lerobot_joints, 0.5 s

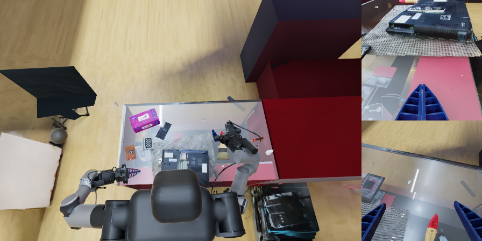R joints -8 -16 -30 -127 -45 84 -114, 437 -313 173, 77 23 -59, 28 -96 -1, 102. L joints -8 65 -47 -69 -20 -67 51, 233 231 8, 16 -92 -35, -98 -17 0, 1. Camera 44 -45 1287, 38 -2 -92, -6 -100 -1
{"right_j1.pos": -7.7, "right_j2.pos": -16.2, "right_j3.pos": -30.4, "right_j4.pos": -126.5, "right_j5.pos": -44.8, "right_j6.pos": 84.3, "right_j7.pos": -113.7, "right_grip.pos": 100, "left_j1.pos": -8.0, "left_j2.pos": 64.8, "left_j3.pos": -47.1, "left_j4.pos": -68.6, "left_j5.pos": -20.4, "left_j6.pos": -66.7, "left_j7.pos": 50.6, "left_grip.pos": 1}

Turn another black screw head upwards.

{"right_j1.pos": -7.7, "right_j2.pos": -16.2, "right_j3.pos": -30.4, "right_j4.pos": -126.5, "right_j5.pos": -44.8, "right_j6.pos": 84.3, "right_j7.pos": -113.7, "right_grip.pos": 100, "left_j1.pos": -8.0, "left_j2.pos": 64.8, "left_j3.pos": -47.1, "left_j4.pos": -68.6, "left_j5.pos": -20.4, "left_j6.pos": -66.7, "left_j7.pos": 50.6, "left_grip.pos": 12}
